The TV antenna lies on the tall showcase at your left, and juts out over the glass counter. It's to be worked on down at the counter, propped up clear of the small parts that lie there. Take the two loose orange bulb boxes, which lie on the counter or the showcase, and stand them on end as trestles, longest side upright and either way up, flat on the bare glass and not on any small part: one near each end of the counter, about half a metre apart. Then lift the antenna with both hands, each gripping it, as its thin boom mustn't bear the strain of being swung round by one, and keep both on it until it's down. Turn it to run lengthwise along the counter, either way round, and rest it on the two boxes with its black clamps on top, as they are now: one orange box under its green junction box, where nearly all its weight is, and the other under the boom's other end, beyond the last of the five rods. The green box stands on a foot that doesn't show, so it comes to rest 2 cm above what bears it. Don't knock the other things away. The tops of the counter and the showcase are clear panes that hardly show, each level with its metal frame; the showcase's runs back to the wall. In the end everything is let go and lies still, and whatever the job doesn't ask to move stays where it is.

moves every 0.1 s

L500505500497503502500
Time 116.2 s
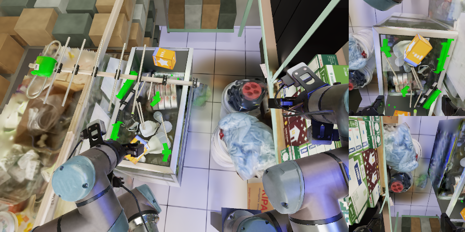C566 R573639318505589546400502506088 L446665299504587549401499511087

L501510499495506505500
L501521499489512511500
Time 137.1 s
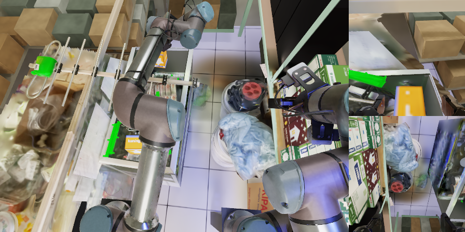C566 R573639318505589546400502506088 L463699439430570515520500598087

R492502504499503501500 L455403504493498480500
R484504508499507501500 L447405499493498477500
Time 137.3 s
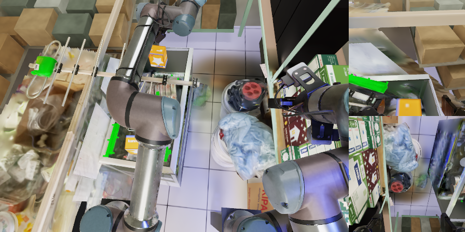C566 R572640318505589546400502507088 L458687440436576512520501598087

R471507514498513503500 L437413489494498474500
R460509519497517503500 L429419480494498472500
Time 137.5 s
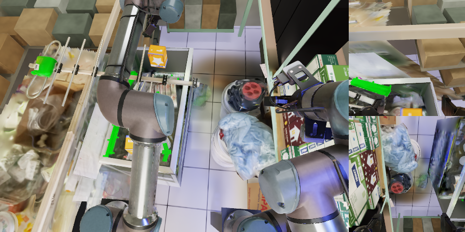C566 R570640319506589545401501511088 L451677439444582509519502598087

R443512528496524505500 L422432469495498470500
R429515534495530506500 L417441461496498470500
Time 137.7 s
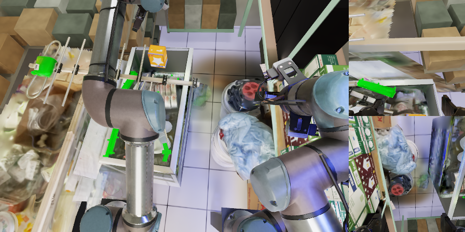C566 R563642322508590543402500520088 L442668436455589506518502598087

R417518540494535507500 L414455451497498470500
R409520543493539508500 L412465445497498471500
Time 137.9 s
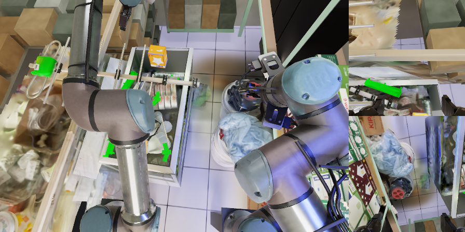C566 R554644327511592539406497534088 L431662430466594504517502598087

R404521545493541508500 L412475439498498472500
R401522546493542509500 L412482435498498474500
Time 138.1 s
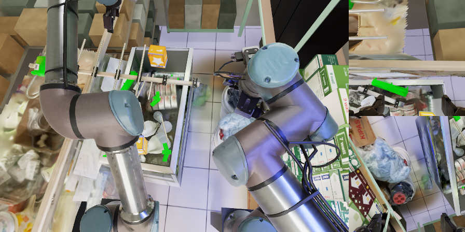C566 R543646333514593534413495549088 L421658423478597503517501599087

R400522546493542509500 L413488431499498475500
R399522546493542509500 L414492429499498476500
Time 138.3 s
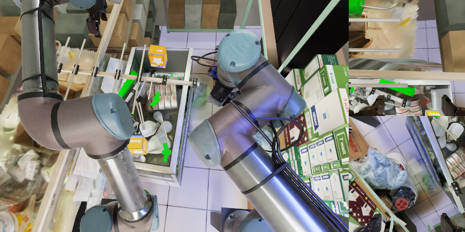C566 R531649338516595528423494564088 L410657415488599502516500599087

R398523546493542509500 L414495427499498477500
R398523546493542509500 L415498427499498477500
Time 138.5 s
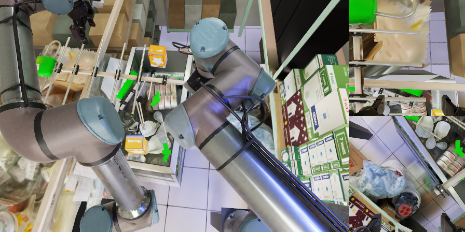C566 R519651344517596522436493577088 L400656407498600502515499599087

R398523546493542509500 L419500428499498478500
R398523546493541509500 L422502431500498480500
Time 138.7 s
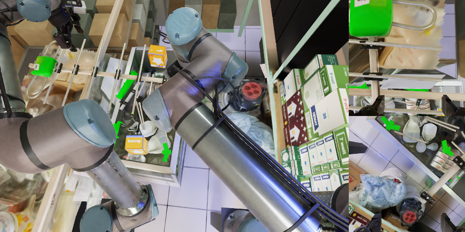C566 R507654350516597517451493587088 L390656398507600501514498599087

R399523545494541509500 L432502439500498482500
R399522545494540509500 L441502446500498485500
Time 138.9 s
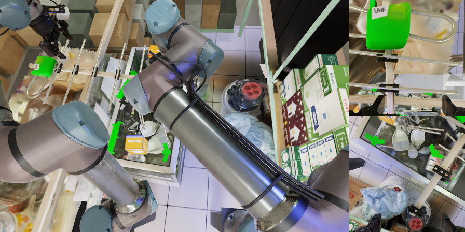C566 R494657355515598511466494594088 L381656390515599501513497599087

R405521542495538509500 L454502458500498488500
R410519539495535508500 L465502467500499491500
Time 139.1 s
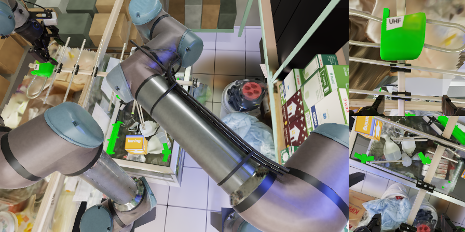C566 R483659360513599507482495598088 L375656385520598501512496599087

R421517533497530507500 L477502478500499494500
R431514528498526506500 L485501486500500496500
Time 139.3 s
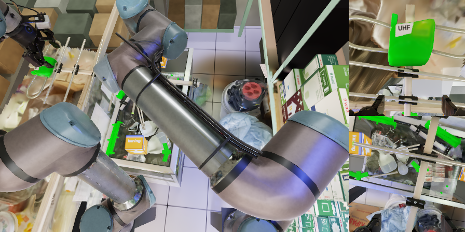C566 R475661364511599504493496600088 L373656382523597502512496599087

R446510521500519505500 L492501492
R457507515501514503500 L495501496
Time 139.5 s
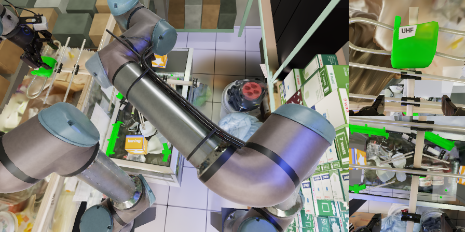C566 R466662368509600503505497600088 L371656381524597502512495599087

R472504509501509502500 L497501498
R482502505501505501500 L498501499
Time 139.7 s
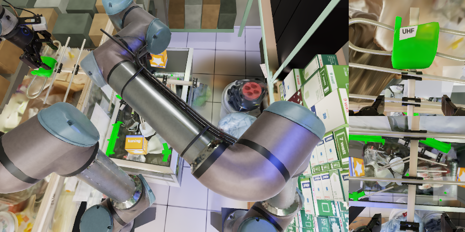C566 R462663369508600503509496599088 L371656380524597502512495599087

R490501503
R494501501
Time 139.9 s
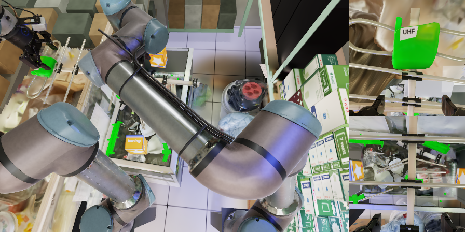C566 R461663369508600503511496599088 L370656380525597502512495599087

R497500501
R498500501
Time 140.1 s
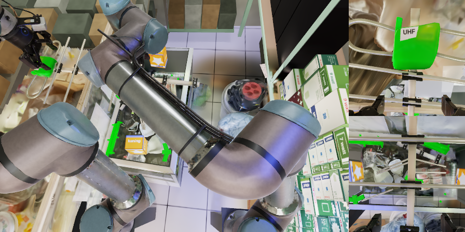C566 R460663369508600503511496599088 L370656380525597502512495599087

hold
hold
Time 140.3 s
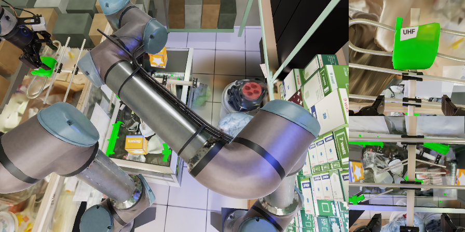C566 R460663369508600503511496599088 L370656380525597502512495599087

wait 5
R501507500500500500492 L502506500500500501492
R501515501500500500492 L504513501500500501492
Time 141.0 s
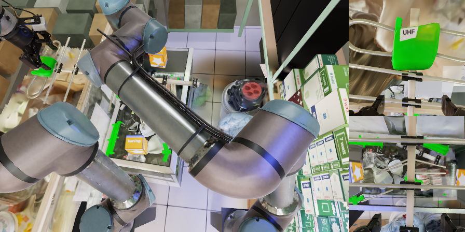C566 R460663370507600503511496599088 L370657380524597501512496599087

R502529501500500500485 L508527501500500500485
R504540502500500500485 L511537502500500500485
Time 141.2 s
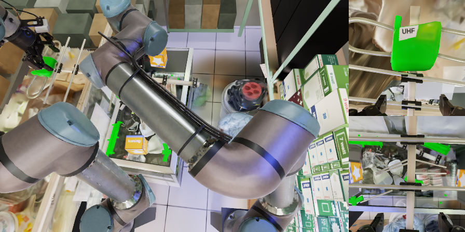C566 R460666370507600503511496599081 L371660381524597501512496599080

R504545502500500500483 L512543502500500500482
R505548502500500500485 L513545502500500500485
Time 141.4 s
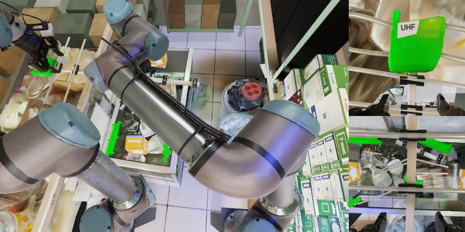C566 R460672370507600503511496599074 L372665381524597501512496599073

R504541502500500500483 L512540501500500500482
R504535501500500500484 L510533500501500500484
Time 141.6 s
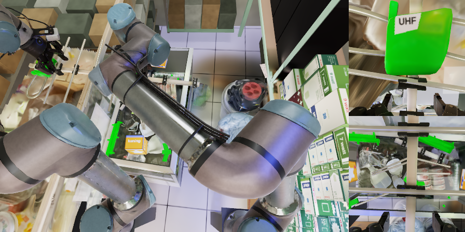C566 R461677370507600504511496599066 L374670381524597501512496599065

R503524501500500500491 L507522500501500500490
R502516500500500500492 L505513499501500500492
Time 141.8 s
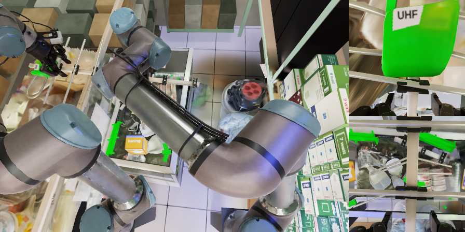C566 R461680370507600504511496599059 L374673381524597501512496599059

R502509500500500500460 L503506499500500500460
R501505500500500500460 L502502499500500500460
